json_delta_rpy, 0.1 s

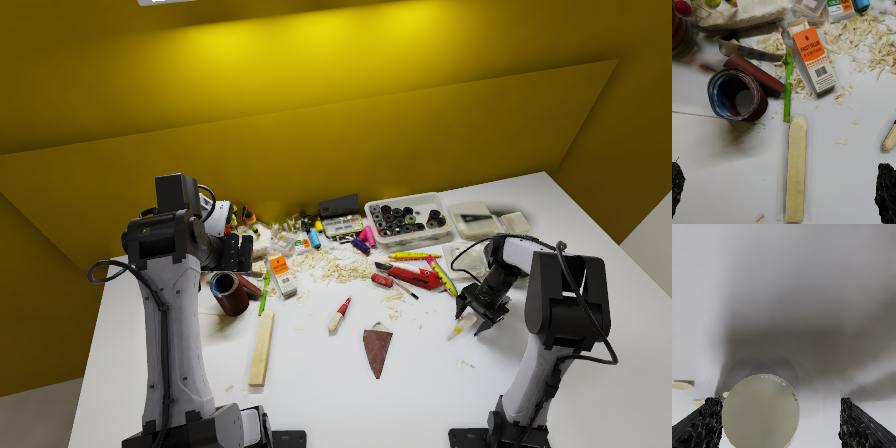R 266 -250 15, -26 31 -92, -81 -58 3, 58. L 275 295 307, 49 0 -87, -1 -100 0, 94. Camera -126 62 855, 66 2 -75, -1 -100 -3

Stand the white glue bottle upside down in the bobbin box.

{"right": {"grip": 0.62}}
